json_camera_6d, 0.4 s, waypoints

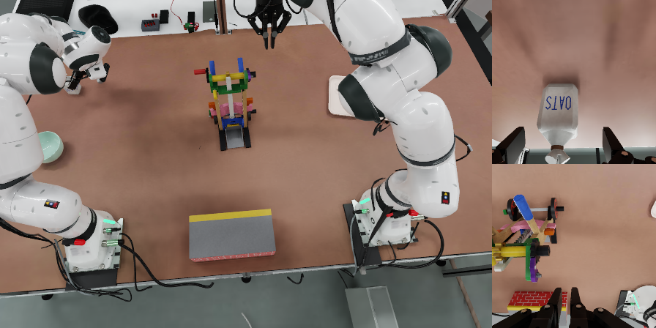R 72 -371 875, 6 72 69, 99 -12 4, 14. L -756 -366 1242, -69 27 67, -4 91 -42, 86. Camera 1050, -1 -42 -91
{"right": {"position": [0.072, -0.371, 0.875], "rotation": [-0.111, -0.682, 0.723, 0.992, -0.116, 0.043], "gripper": 0.014}, "left": {"position": [-0.756, -0.366, 1.242], "rotation": [0.722, 0.316, 0.615, -0.044, 0.909, -0.415], "gripper": 0.086}}

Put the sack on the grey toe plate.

{"right": {"position": [0.072, -0.371, 0.875], "rotation": [-0.111, -0.681, 0.724, 0.992, -0.117, 0.043], "gripper": 0.015}, "left": {"position": [-0.757, -0.372, 1.253], "rotation": [0.715, 0.342, 0.610, -0.079, 0.906, -0.415], "gripper": 0.086}}
